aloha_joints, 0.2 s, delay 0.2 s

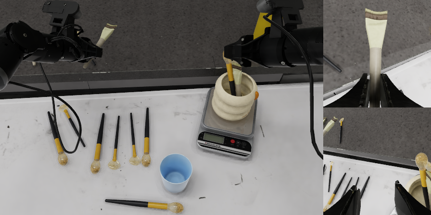R joints 2 94 -86 40 48 -27, 445 -173 298, 62 50 -60, 36 -87 -34, 38. L joints -7 119 -107 -34 46 25, 553 138 207, 58 -45 -68, -44 -88 20, 11. Camera 8 -8 717, 59 -2 -81, -4 -100 0
[-0.131, 2.069, -1.864, -0.587, 0.797, 0.442, 0.11, 0.036, 1.639, -1.493, 0.695, 0.835, -0.471, 0.38]

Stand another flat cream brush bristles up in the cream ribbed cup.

[-0.139, 1.926, -1.596, -0.950, 0.735, 0.811, 0.00, 0.124, 1.700, -1.680, 0.785, 0.992, -0.234, 0.38]
